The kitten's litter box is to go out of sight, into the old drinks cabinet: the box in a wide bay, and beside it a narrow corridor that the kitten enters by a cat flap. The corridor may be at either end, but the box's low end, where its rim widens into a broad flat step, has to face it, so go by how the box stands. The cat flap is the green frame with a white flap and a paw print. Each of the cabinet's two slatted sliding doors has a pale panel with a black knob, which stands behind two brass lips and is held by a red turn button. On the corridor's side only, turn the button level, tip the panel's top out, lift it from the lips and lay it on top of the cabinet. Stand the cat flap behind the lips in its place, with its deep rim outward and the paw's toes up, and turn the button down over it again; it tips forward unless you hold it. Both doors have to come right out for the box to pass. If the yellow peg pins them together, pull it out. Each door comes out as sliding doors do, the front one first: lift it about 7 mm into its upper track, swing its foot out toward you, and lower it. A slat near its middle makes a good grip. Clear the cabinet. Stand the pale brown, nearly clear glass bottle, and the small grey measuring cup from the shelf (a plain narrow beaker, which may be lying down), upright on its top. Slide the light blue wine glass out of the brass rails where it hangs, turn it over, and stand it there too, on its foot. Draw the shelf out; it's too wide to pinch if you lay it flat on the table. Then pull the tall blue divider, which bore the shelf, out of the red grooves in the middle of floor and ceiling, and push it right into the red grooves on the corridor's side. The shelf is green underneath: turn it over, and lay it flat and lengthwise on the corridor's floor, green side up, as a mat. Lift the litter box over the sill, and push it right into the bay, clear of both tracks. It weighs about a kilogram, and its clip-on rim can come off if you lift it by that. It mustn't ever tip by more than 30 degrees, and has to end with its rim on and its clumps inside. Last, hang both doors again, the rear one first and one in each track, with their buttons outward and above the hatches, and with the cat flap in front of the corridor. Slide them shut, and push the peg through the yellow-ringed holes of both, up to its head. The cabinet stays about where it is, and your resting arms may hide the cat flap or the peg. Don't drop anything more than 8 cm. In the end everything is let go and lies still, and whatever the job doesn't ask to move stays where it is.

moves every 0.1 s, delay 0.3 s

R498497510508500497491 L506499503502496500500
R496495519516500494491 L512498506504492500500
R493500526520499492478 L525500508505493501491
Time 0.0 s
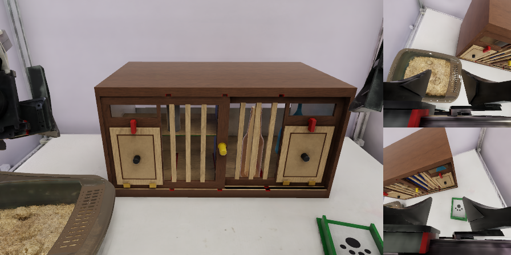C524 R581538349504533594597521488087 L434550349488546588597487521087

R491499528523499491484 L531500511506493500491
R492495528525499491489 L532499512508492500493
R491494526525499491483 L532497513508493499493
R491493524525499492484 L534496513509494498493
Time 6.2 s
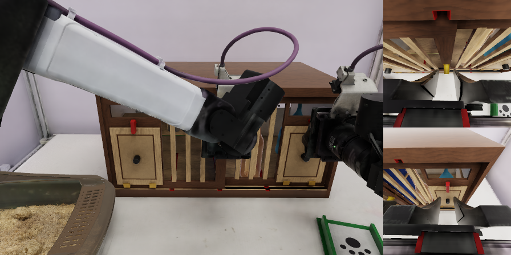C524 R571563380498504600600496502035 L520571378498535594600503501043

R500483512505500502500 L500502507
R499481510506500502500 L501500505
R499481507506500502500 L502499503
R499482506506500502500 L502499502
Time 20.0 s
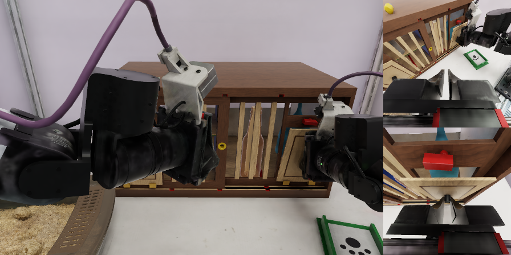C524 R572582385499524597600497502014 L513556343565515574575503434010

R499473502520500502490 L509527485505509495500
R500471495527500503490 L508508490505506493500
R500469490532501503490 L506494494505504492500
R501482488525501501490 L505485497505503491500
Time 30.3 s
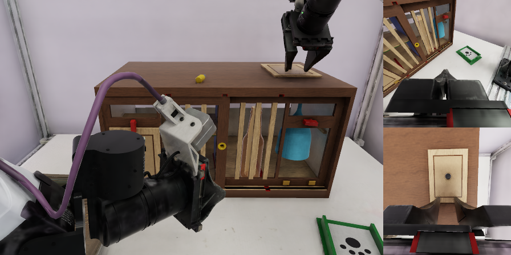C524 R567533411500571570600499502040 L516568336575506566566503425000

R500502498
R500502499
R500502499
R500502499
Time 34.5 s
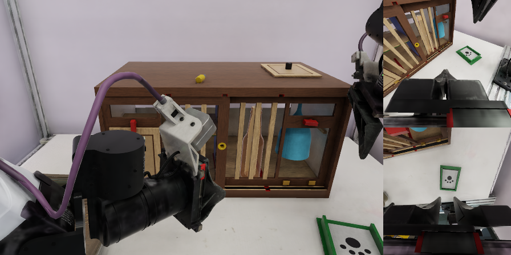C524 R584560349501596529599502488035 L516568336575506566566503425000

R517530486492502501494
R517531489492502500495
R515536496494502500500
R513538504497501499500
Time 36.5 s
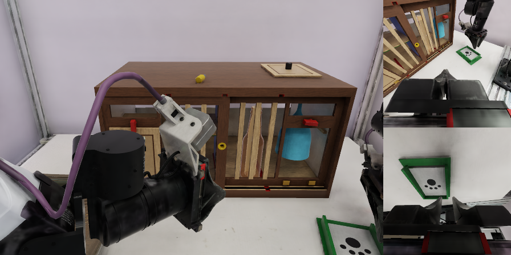C524 R595598339498600497597501477029 L516568336575506566566503425000

R501502507504500498500
R501501506504499498500
R501501506504499499500
R501501505504499499500
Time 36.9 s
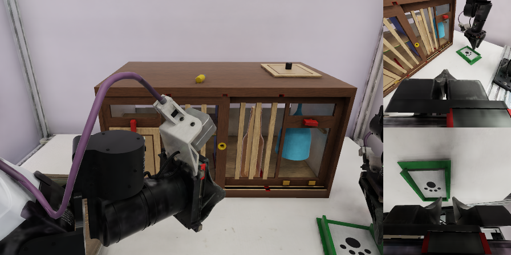C524 R595600339498600498597501477029 L516568336575506566566503425000

R501500504503499499500
R500499503
R500497502
R500497501
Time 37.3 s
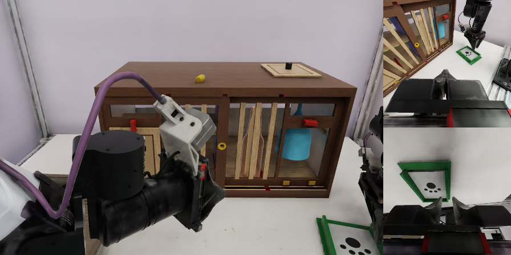C524 R595600340498600499597501477029 L516568336575506566566503425000

R500497501
R500497500
hold
hold
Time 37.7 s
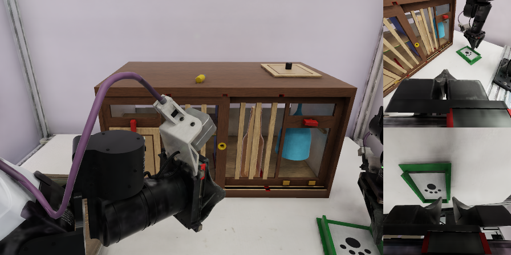C524 R595601340499600500597501477029 L516568336575506566566503425000

hold
hold
hold
R500499498
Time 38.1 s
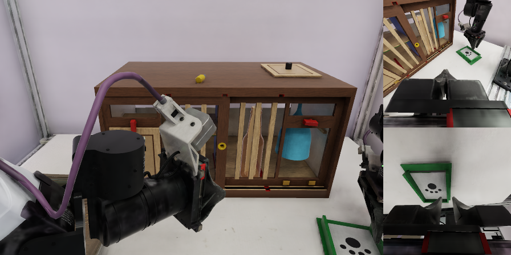C524 R595600341499600501597501477029 L516568336575506566566503425000

R499498496
R499498496
R500499496
R500501496
R500502495
R500502495
R500502495
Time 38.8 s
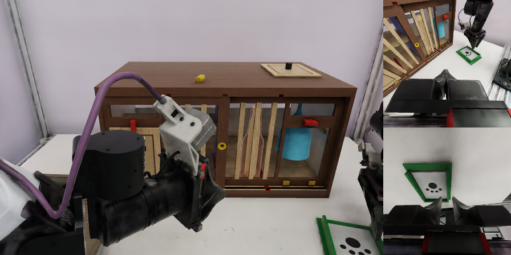C524 R595599341499600503598501478029 L516568336575506566566503425000

R501510500500501500500
R502518504502501499500
R501523502501501500500
R501525501500501500500
R501519502
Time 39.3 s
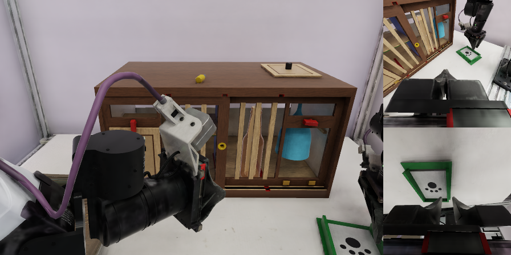C524 R595600340499600501598501478029 L516568336575506566566503425000

R501513503
R501507505
R501505505
R501504503
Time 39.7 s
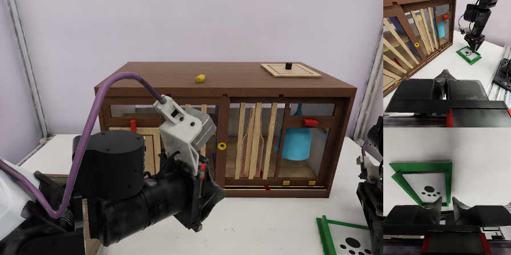C524 R594605338499600500598501478029 L516568336575506566566503425000

R500503501
R500501500499501500471
R500500500500501500471
R500499500500501500482
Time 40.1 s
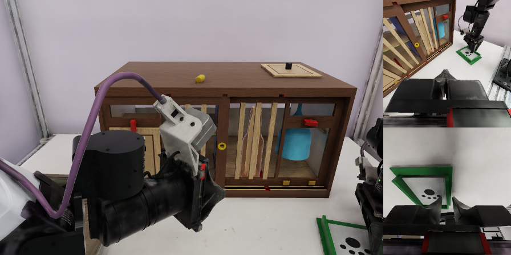C524 R595607339499600501598501478029 L516568336575506566566503425000

hold
R500499500500500500495
R500499500500500500495
R499493497499506500495
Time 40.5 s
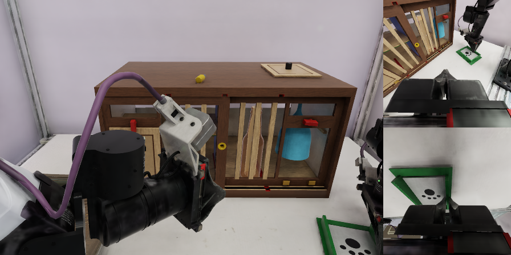C524 R595607339499600501597501478006 L516568336575506566566503425000

R498487495498511501495
R498488494499519500495
R498488493501524500495
R498489494502528500495
R497491492502530500495
R495494488501531500495
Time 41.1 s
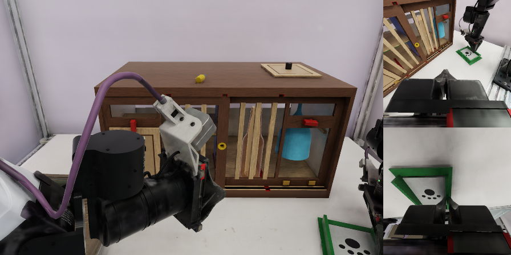C524 R594607338499600499595501469006 L516568336575506566566503425000

R494496486500531501495
R493496487500531500495
R494495489500531500495
R493495490500531500495
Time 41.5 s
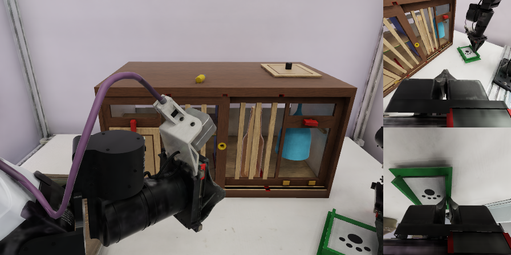C524 R593605336500600501583501445006 L516568336575506566566503425000

R492496489500532500495
R492496489500532500495
R492496490500531500495
R493496493501528500495
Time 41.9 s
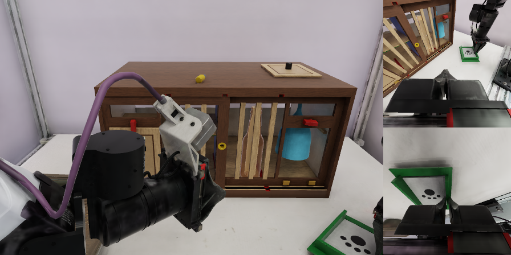C524 R591605333500600501564501424006 L516568336575506566566503425000

R493497494501525500495
R495500495500518500495
R497503495500511500495
R498506496499506500495
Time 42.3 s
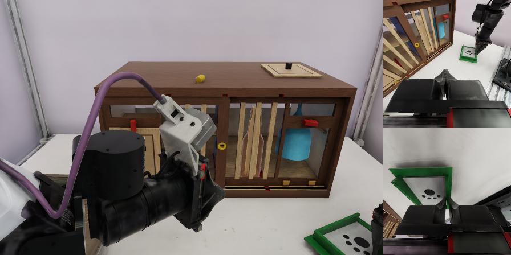C524 R589605330501600501541501409006 L516568336575506566566503425000

R498508496
R499506499
R500504500
R500502500
